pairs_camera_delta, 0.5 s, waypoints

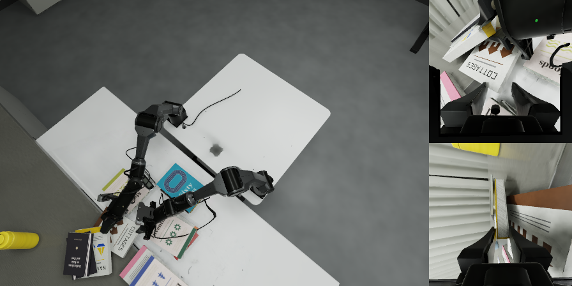R -442 351 962, -53 85 -2, 16 13 98, 24. L -316 349 1006, -71 49 50, -2 -73 68, 48. Camera 1181, 0 -39 -92

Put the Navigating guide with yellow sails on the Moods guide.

R: position x=+1 y=-5 z=-13 rotation rx=-0.9 ry=-0.6 rz=-0.8 grip=-24 | L: position x=-2 y=+0 z=-8 rotation rx=-0.1 ry=-1.4 rz=-0.1 grip=-1
